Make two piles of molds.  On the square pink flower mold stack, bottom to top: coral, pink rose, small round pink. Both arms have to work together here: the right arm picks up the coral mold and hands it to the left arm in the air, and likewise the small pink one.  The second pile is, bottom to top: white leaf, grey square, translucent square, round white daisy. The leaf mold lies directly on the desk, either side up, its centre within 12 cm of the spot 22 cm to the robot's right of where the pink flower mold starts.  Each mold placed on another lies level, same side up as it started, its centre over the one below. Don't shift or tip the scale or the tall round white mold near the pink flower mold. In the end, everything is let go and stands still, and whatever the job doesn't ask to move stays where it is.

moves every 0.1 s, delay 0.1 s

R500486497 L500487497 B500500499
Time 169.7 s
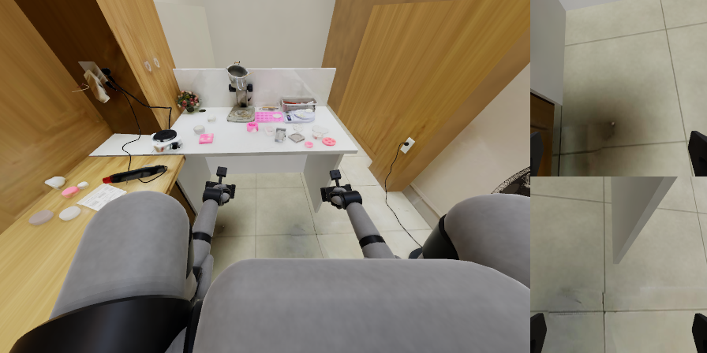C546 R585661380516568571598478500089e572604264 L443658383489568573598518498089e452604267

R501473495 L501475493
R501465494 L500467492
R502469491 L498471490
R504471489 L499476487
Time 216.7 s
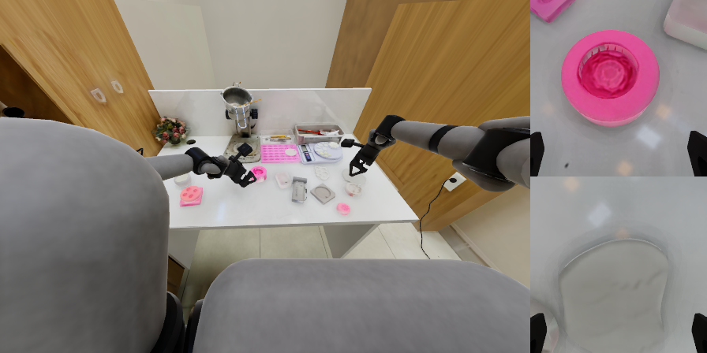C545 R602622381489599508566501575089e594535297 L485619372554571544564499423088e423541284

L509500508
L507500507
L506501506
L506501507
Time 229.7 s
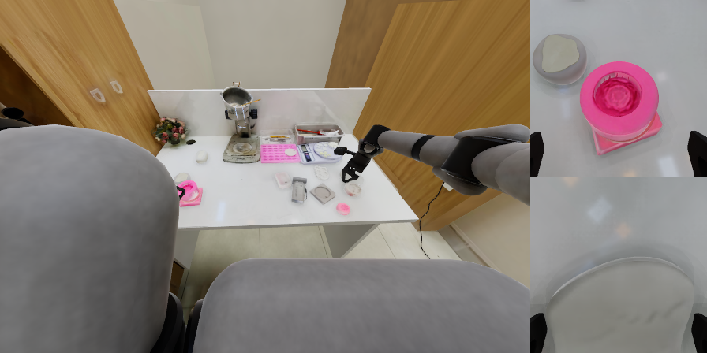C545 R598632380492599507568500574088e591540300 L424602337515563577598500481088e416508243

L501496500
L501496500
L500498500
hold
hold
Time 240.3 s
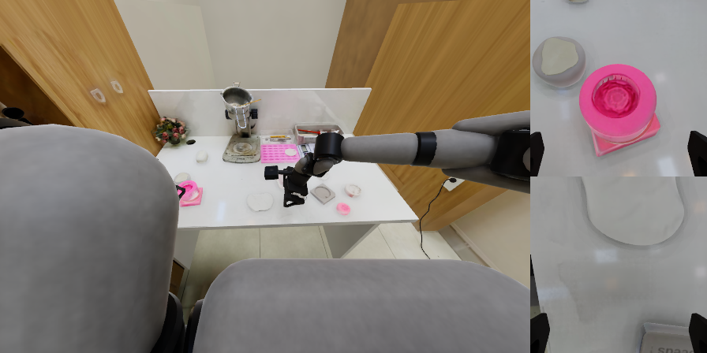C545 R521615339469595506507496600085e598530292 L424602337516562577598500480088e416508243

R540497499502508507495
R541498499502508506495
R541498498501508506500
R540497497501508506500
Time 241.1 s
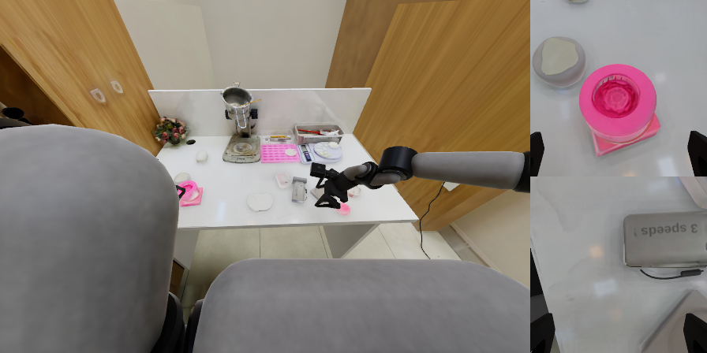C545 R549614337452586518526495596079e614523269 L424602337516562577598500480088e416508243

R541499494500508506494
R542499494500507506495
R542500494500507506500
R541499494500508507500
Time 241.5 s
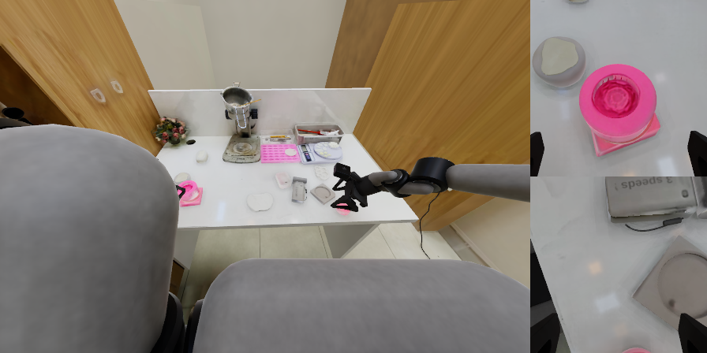C545 R564613335445580525536496593072e617519259 L424602337516562577598500480088e416508243

R540499494500508507500
R527499496500505503500
R523502496500504503500
R520502497501503505500
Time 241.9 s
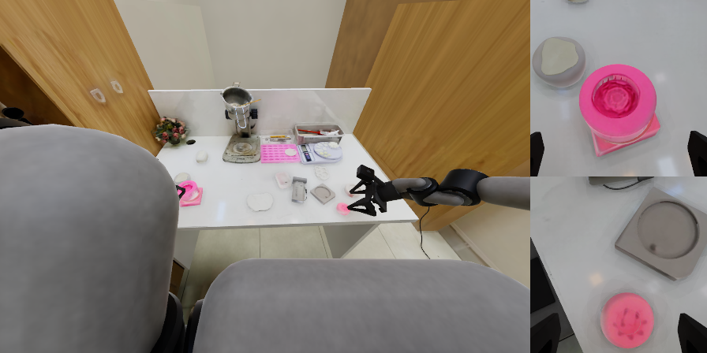C545 R575613334442576529543499590072e618517254 L424602337516562577598500480088e416508243

R524505496500504504500
R518501498500503501500
R507503500
R503506501
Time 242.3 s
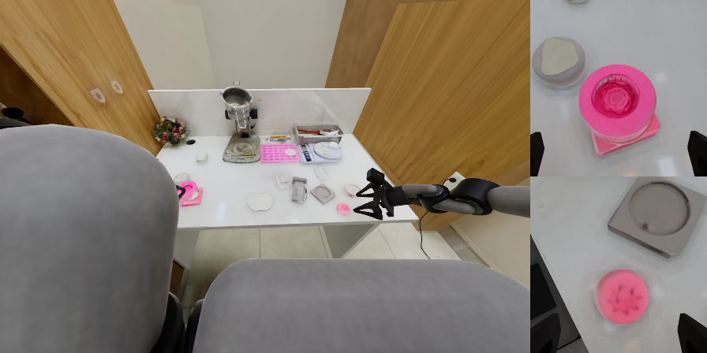C545 R581616332439573532547500588072e619518254 L424602337516562577598500480088e416508243

R504509500
R502508501
R501505503
R502505503
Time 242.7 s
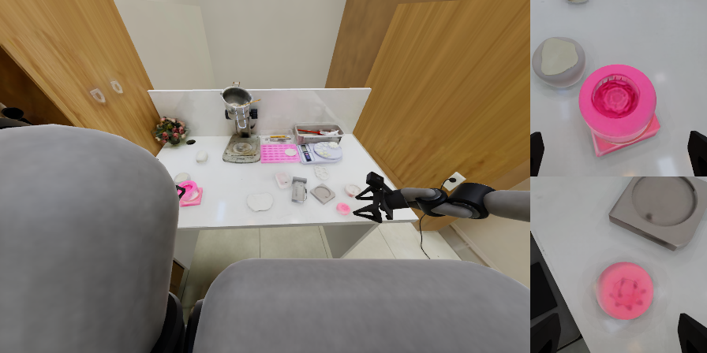C545 R581620331439573531547502588072e619520255 L424602337516562577598500480088e416508243

R503505504
R503505504
R502502503
R501499503
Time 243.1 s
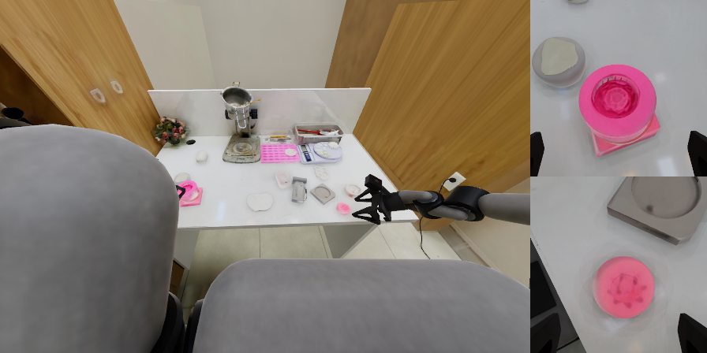C545 R582622331439573531547502588072e619521256 L424602337516562577598500480088e416508243

R502497503
R502497503
R502497503
R502498503
R501498502
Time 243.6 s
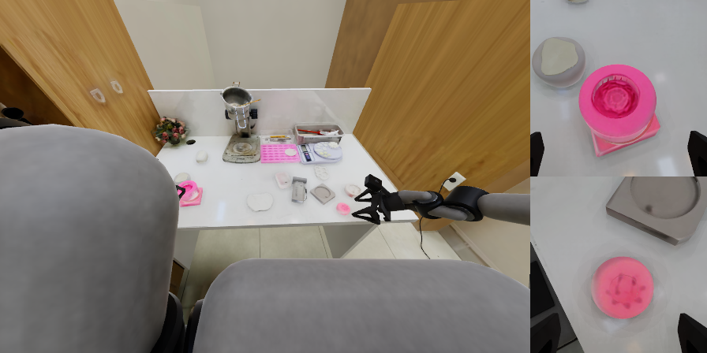C545 R582622332439573531547501588072e619522256 L424602337516562577598500480088e416508243

R501498501
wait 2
R496506503
R494512505
R493512503
R493512500
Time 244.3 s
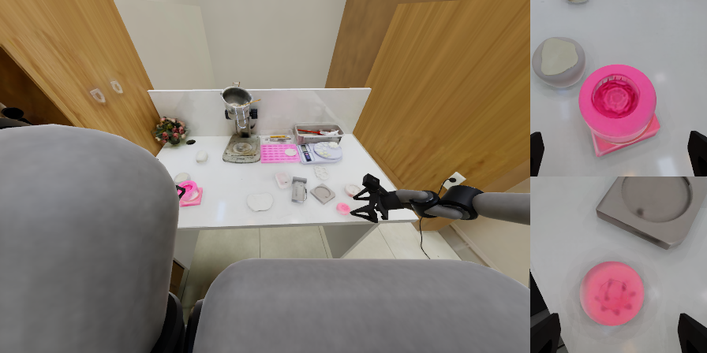C545 R580624334440573532547500588072e619524258 L424602337516562577598500480088e416508243

R496512500
R497511501
R497508499
R498507500
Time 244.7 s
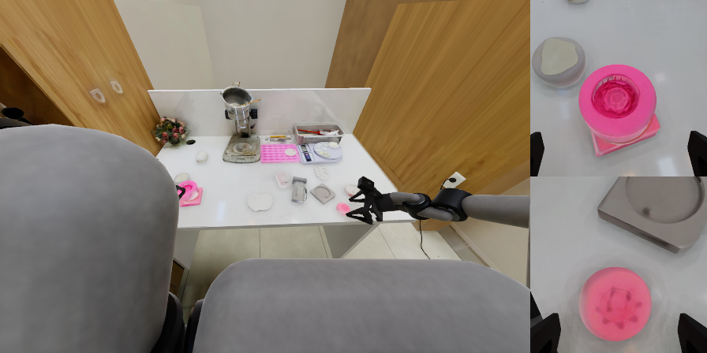C545 R579627335439573532547500588071e619526259 L424602337516562577598500480088e416508243

R498508500
R497510500
R497510499
R498507499
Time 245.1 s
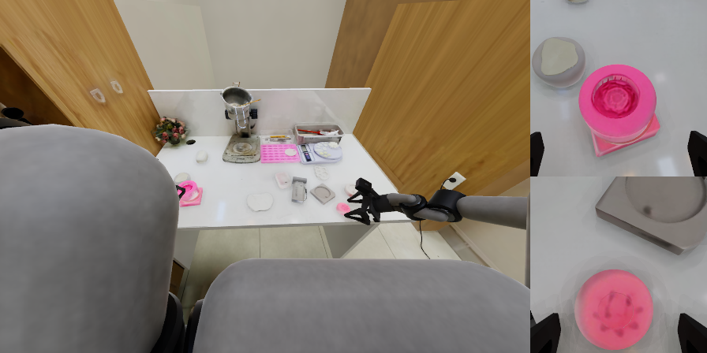C545 R578629335439573532547500588071e619528260 L424602337516562577598500480088e416508243

R499504499
R500503499
R500503499
R500502499
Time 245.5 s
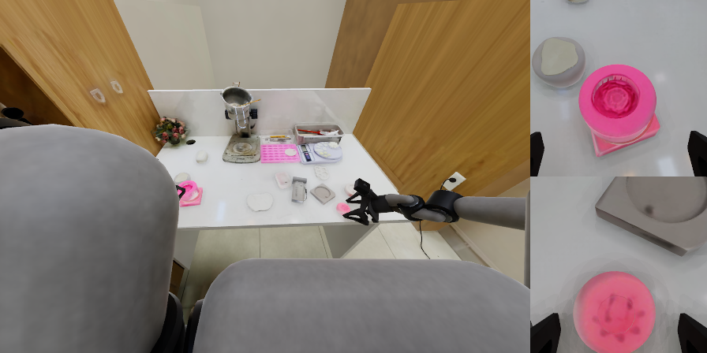C545 R578630335439573532547500588071e619528261 L424602337516562577598500480088e416508243

R501502499
hold
hold
hold
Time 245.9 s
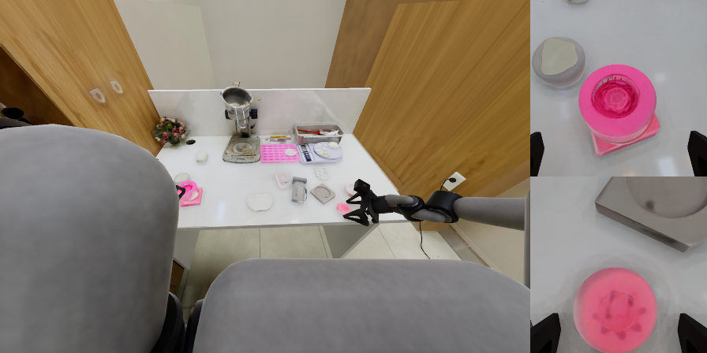C545 R578630335440573532547500588071e619529261 L424602337516562577598500480088e416508243

hold
R499500500
R499501500
R500501500499500500460
R500501500499500500460
R500501500500500500460
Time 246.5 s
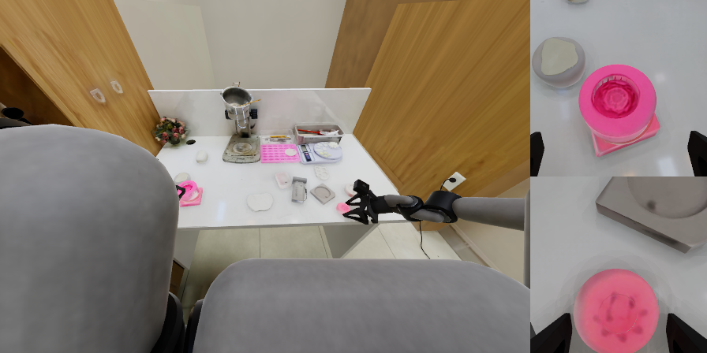C545 R578631335440573532547500588047e619529261 L424602337516562577598500480088e416508243

R500500500500500500460
R500500499500500501460
R500499500500500501460
R500490500 L513500502501508500500
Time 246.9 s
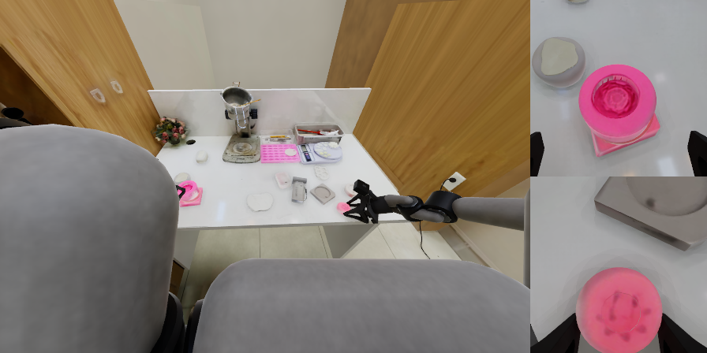C545 R578631335440573532547500588047e619528261 L424602337516562577598500480088e416508243

R500481500 L526500504502515499500
R499468500 L533500506502518498500
R502460501 L535501507502518498500
R494463501500499499490 L534501508502518498495
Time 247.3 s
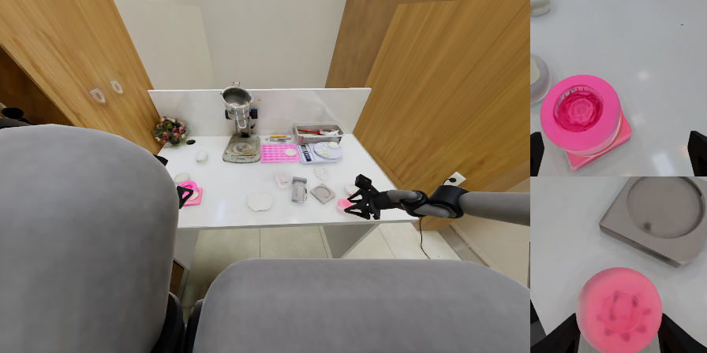C545 R577623336439573532547501588047e619525259 L433602338530561573593500462088e415509244

R484468502500497499490 L534501507501518498495
R471479502500494500490 L534501507501518498494
R465487503500492501490 L534502505501518498500
R463493504499492501490 L534503505501518498500
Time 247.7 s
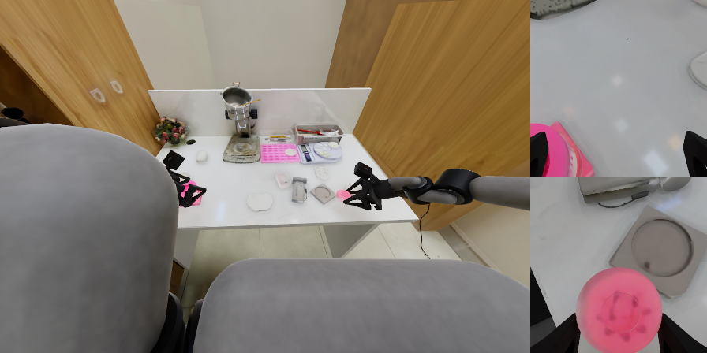C545 R570613337439574529543500590047e618520258 L447601341551558563578499438082e414512248

R458493504500491501490 L534504505501518498500
R458491506501491501490 L534503505501518497500
R459491507501492500490 L534503504501519497500
R460492507501492500490 L534503504501519498494
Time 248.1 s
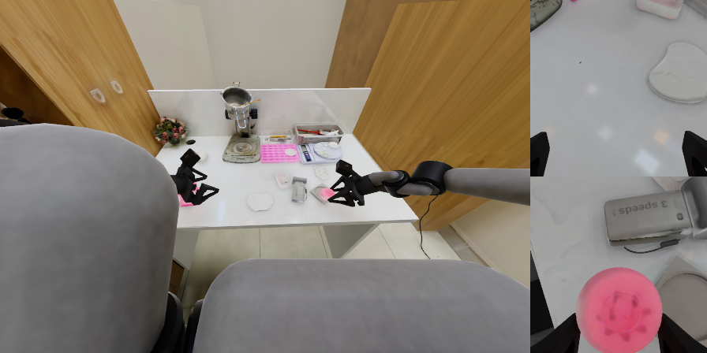C545 R555612338436574521533502594047e617523263 L459601343566557549561498420082e413517253

R459491506501491500490 L535503505501518498494
R460491506501492500490 L536503504501518497495
R459491506501492501490 L535503504501518497500
R459491506501491501490 L534504503501518498500
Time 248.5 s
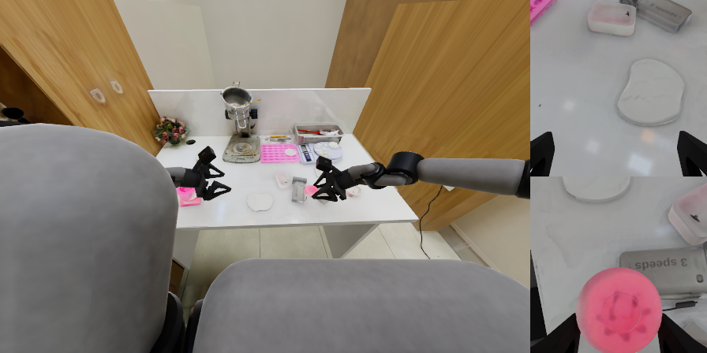C545 R540610341434573515523501597047e614527271 L471602344578554532539499408075e413523260

R461492506501491500490 L535502504501519498500
R462493506500492500490 L535502504501519497495
R463493506500492500490 L535503504501518497495
R464493505500492500490 L533503502500516498495
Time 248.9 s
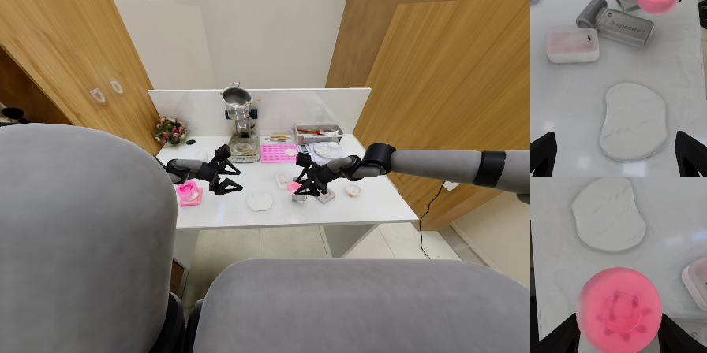C545 R525609343432573508513501599047e610531279 L483602346584553513515500401070e414529268

R470493504501493500490 L530502501500513498500
R476494503501494500490 L524501502501510498500
R487497502500497500490 L514501501501506499500
R490497503500498499490 L511502500
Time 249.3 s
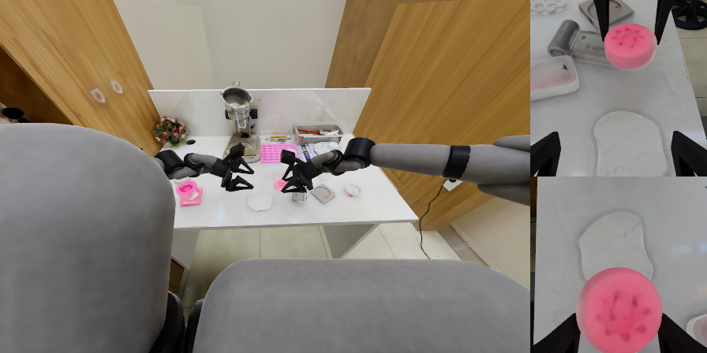C545 R515607344431572503506501600047e606534285 L492602347586551502501501400068e416534274

R490497503500498499490 L512502499
R488495502501497500490 L514501499
R489495501501497500490 L513501500
R493497502 L511502500
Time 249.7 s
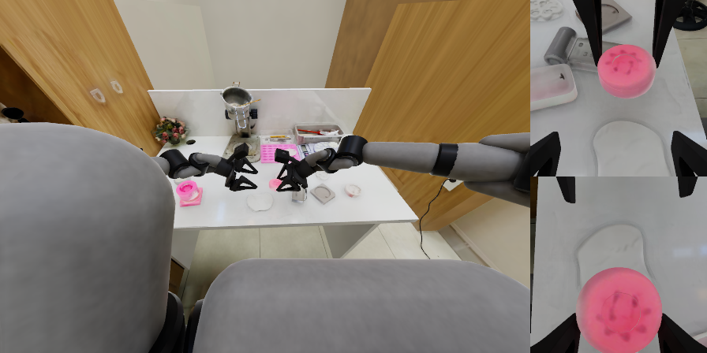C545 R512607345431573502504501600047e604535288 L495602347586551501500501400068e417536275

R493497502500497499490 L510502499
R493496502 L510501499
R492496502 L511501499
R495496501 L509500500
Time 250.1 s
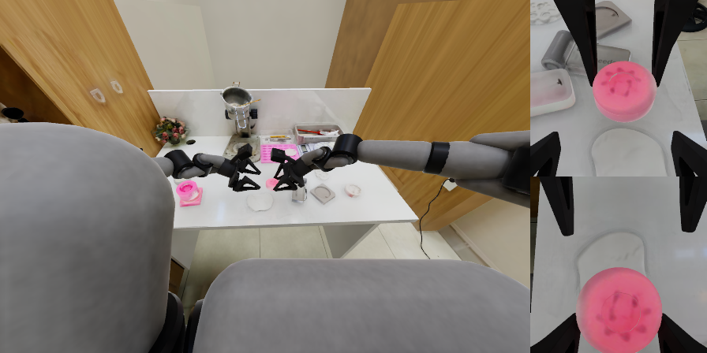C545 R509607345432573500501501600047e602536289 L498603347586550501501501400068e418536276

R498497501 L506500500
R500497502 L503500500
R500497502 L503500500
R500497502 L503500500
R501497501 L503501500
R501498501 L503500500
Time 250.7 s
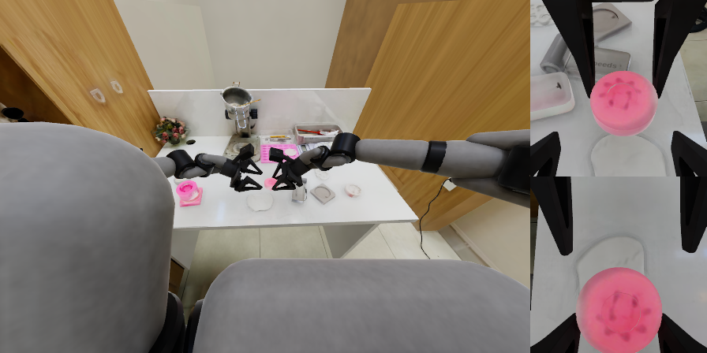C545 R508606346432573500501501600047e602536290 L499603347586550501500501400068e418537276

hold
hold
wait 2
L505502499
L508504497
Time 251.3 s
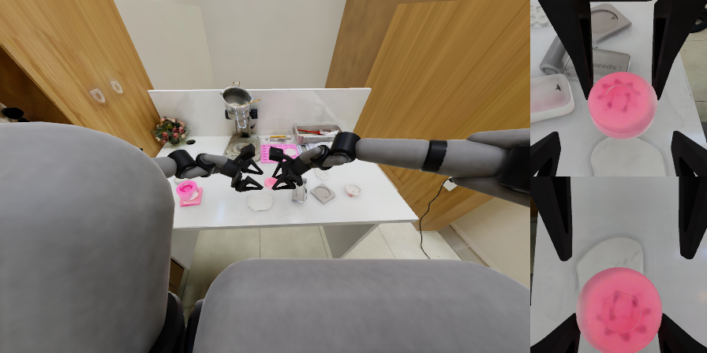C545 R508606346432573500501501600047e602536290 L499603347586550501500501400068e418537277

L509504496
L507504497
L504503499
L505502499
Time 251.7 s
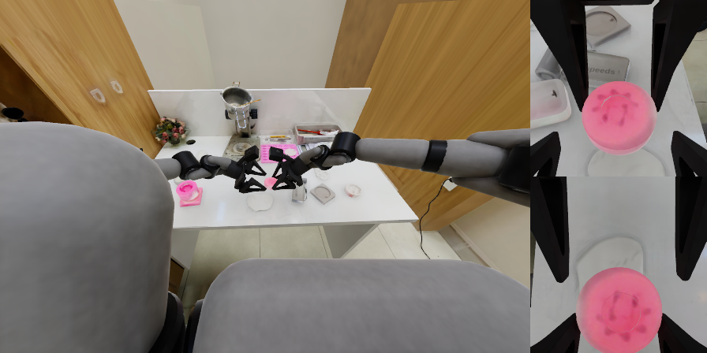C545 R508606346432573500501501600047e602535290 L502604346586551501500501400068e419538277

L506502499
L508502498
L506502498
L503501499
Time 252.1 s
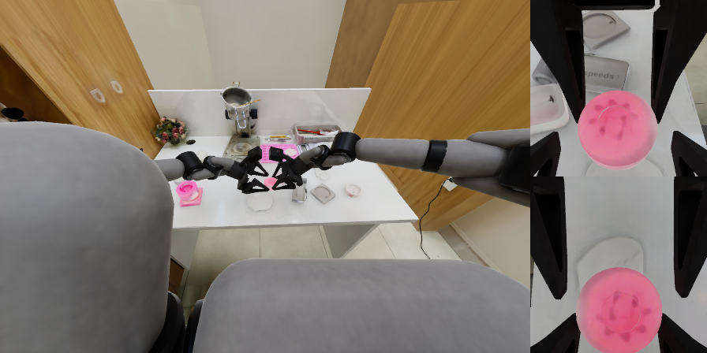C545 R508606346432573500501501600047e602535290 L505604346586550501500501400068e419538278

hold
hold
hold
L499501500499500500460
L500501500499500500460
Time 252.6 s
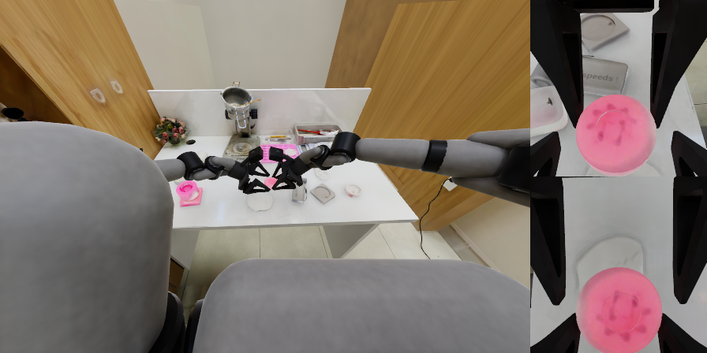C545 R508606346432573500501501600047e602535290 L505604346586551501500501400054e419539278

L500500500500500500460
L500500500500500500460
L500500500500500500460
L500500500500500500460
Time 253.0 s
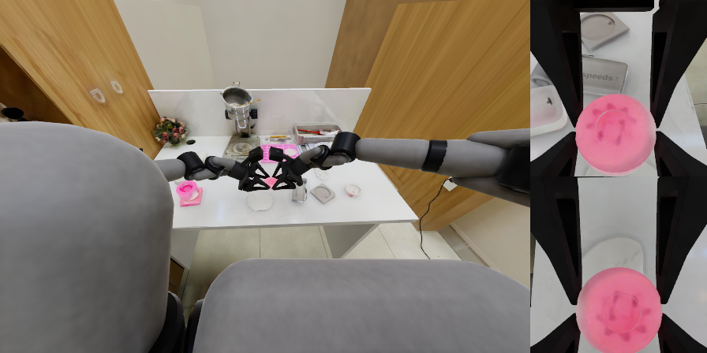C545 R508606346432573500501501600047e602535290 L505604346586551501500501400047e419539278

hold
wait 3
R500500500500499500522
R500500500500499500522
R500500500500500500520
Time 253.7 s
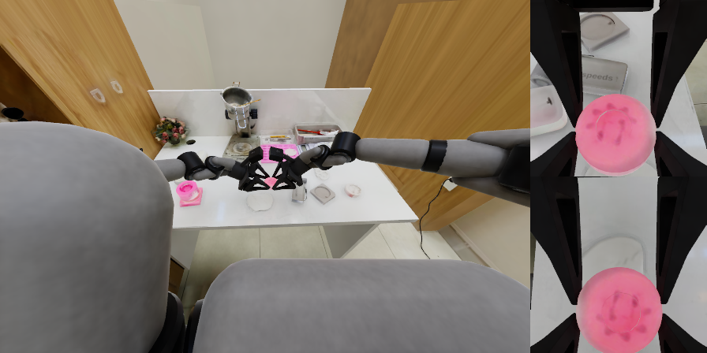C545 R508606346432573500501501600056e602535290 L505604346586551500500501400047e419539278

hold
hold
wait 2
R509500500 L485499500500499500490
R519500500 L471499501500498500490
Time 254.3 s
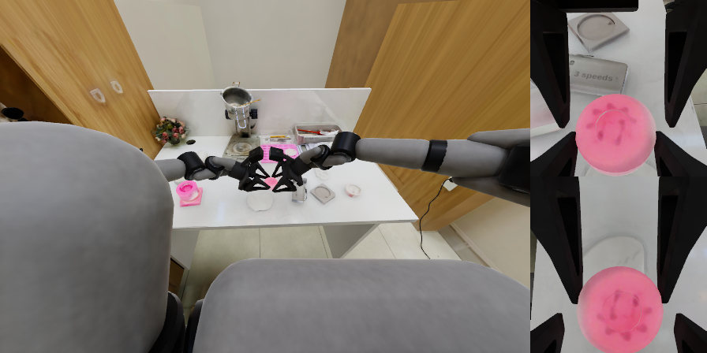C545 R508606346432573500500501600067e602535290 L505604346586551500500501400047e419538278

R527501500 L460501501500490500490
R528502499 L457502502499482500490
R526502499500496498500 L460501500499480500490
R525503500500494497500 L462501498500481500490
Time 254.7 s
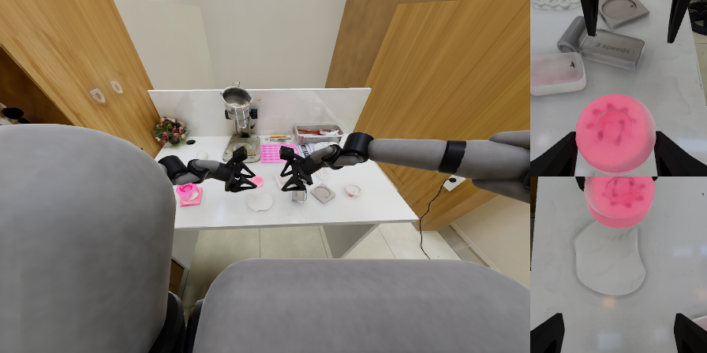C545 R517606346432573500500500600067e605533286 L491604347585551514516501401047e416533271

R526504503501493495505 L462500500500481500490
R527505504501492494505 L462500500500480500490
R527504504501491494506 L462500500500480500490
R526504504501491495500 L462500499500481500490
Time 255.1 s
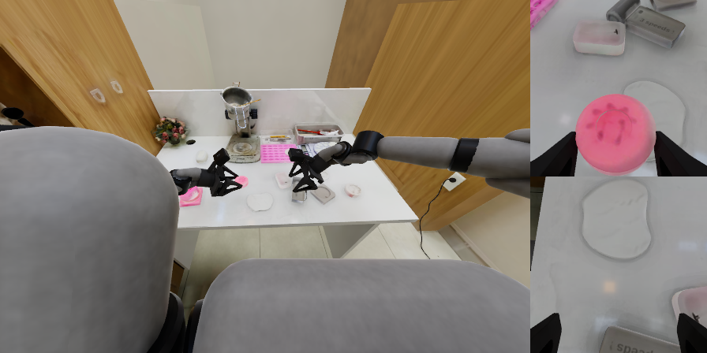C545 R526607347437578494489499599071e607531284 L477604347578551536541501409047e413527264

R527503505502491494505 L461500499500481500490
R527504505502491494500 L461499499500480500490
R526503505501492494500 L462500499500480499490
R526504505501492494500 L462500499500480499490
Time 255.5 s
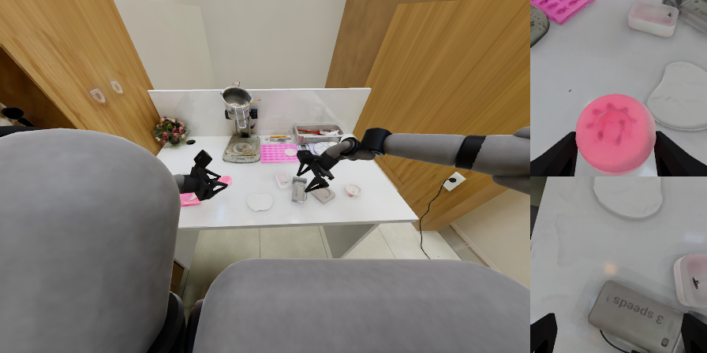C545 R537609349445583488475498597076e607530284 L461604348564551558567501425047e412522257

R526504504501491494505 L462500499500481500490
R525504504501491494505 L462499499500481500490
R524504504501491495506 L462499499501480500490
R524504504501491495500 L462500498500480500490
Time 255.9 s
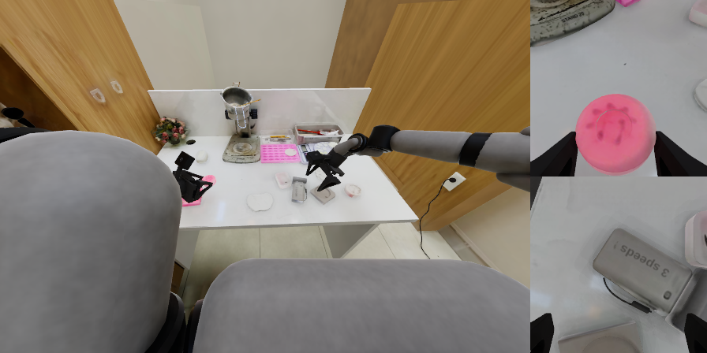C545 R547611351453587485465498594080e607530284 L448604348549550571582501443047e412519254

R524505504501491494505 L462500498500481500490
R522506502500491494500 L462499499500481500490
R521507502500490495505 L463501499500481500490
R520507501500491495500 L467504498500482500490
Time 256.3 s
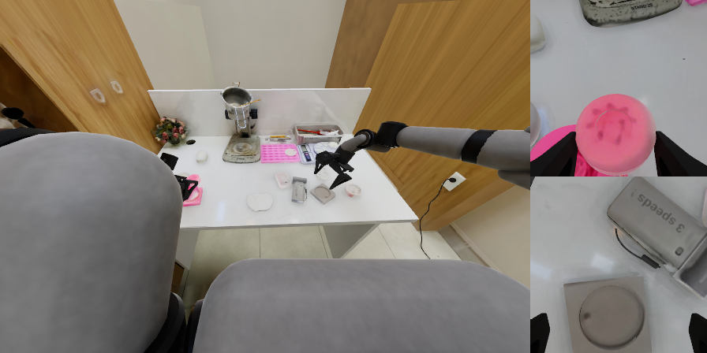C545 R558611355463591482452498588086e606530285 L433604349526550582595500469047e413517252

R513508498499494496500 L478503498500488500490
R507512498499496498500 L489509498500495500490
R506515499499496499500 L494514499
R506517498499497499500 L495516499
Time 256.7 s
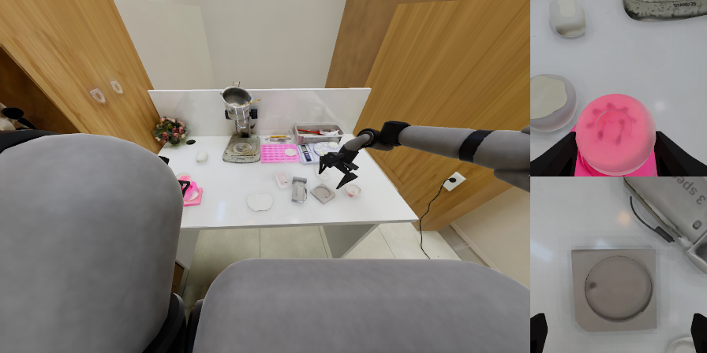C545 R563614356468593481447499585088e606532286 L426608348517551585598501480047e412519252

R503516496 L501511499
R499512497 L500506500
R498510498 L499504500
R498510499 L499504500
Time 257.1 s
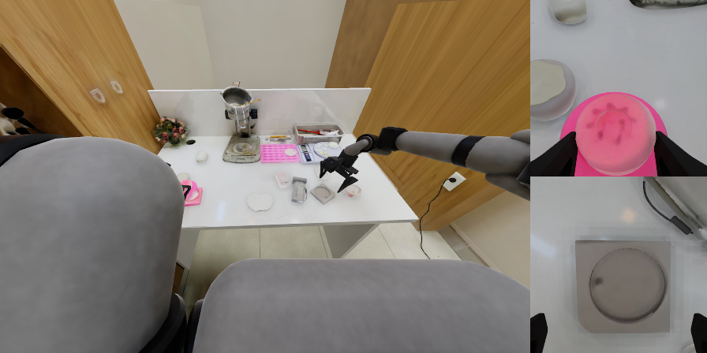C545 R565618355470593479446501584088e605534287 L426611348518551584598500480047e412521254

R498511499 L499503501
R497511499 L499503500
R497508499 L499502500
R498505499 L499500501
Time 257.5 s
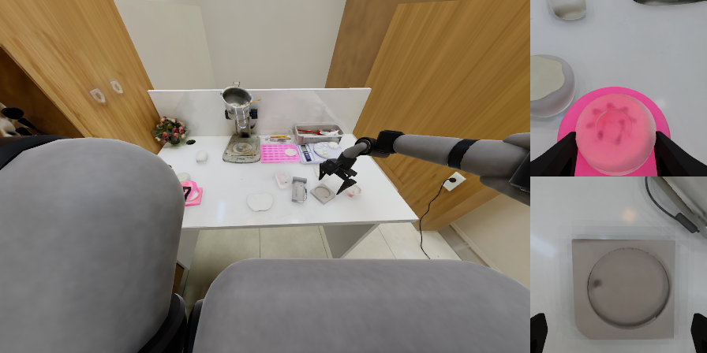C545 R564621355470593479446501584088e605536288 L427612348518551584598500480047e412522254

R498503499
R498503499
R498503499
R499503499
R499503499
hold
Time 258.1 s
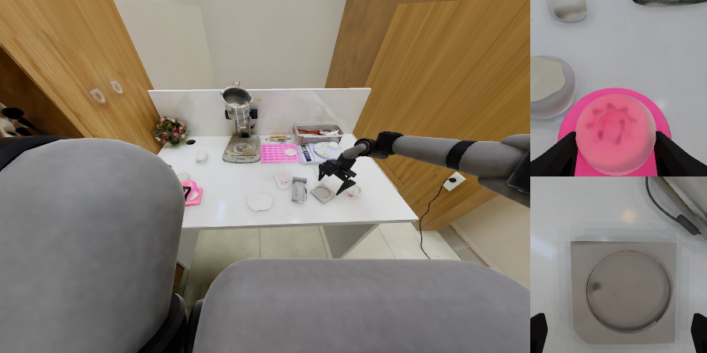C545 R564622354469593479445501584088e604536288 L426612348518550585598500480047e412522254

hold
hold
hold
L499500500500500500522
L499500500500500500522
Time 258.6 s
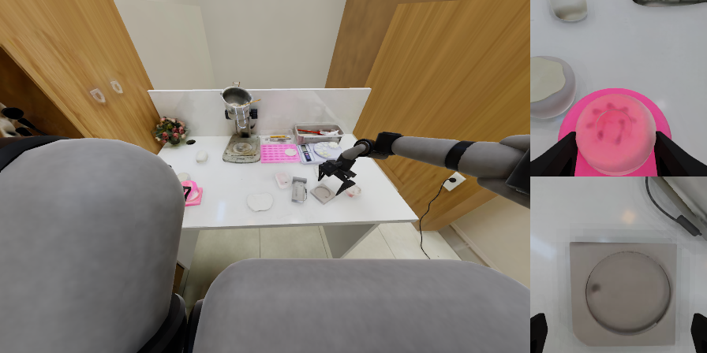C545 R564622355469593479445501584088e604536288 L426612348518550585598500480047e412522254

L500500500500500500519
hold
hold
hold
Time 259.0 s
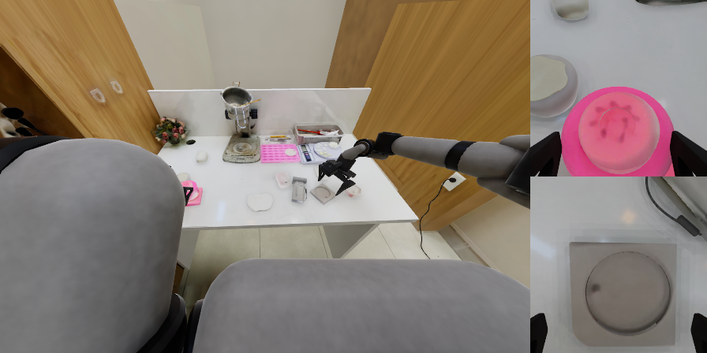C545 R564622354469593479445501584088e604537288 L426613348517551585598500480066e412522254

hold
R497506500 L500496497
R494513500 L499493495
R493516498 L498490494
R495515497 L495490492
R498513498 L496488493
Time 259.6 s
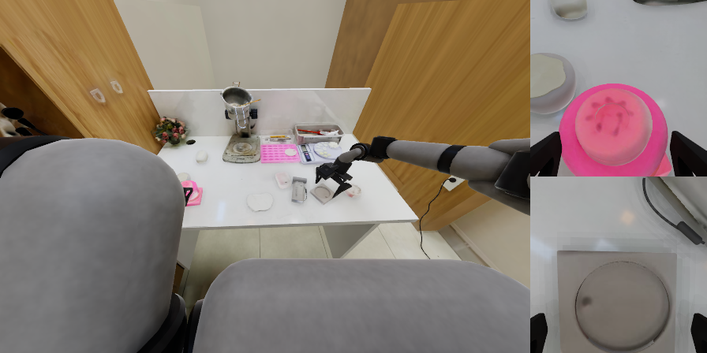C545 R562627354469593479445500583088e603539289 L426611346517551584598500480066e412520253

R499514498 L498488493
R499509498 L497483490
R499504498 L496480489
L495480490
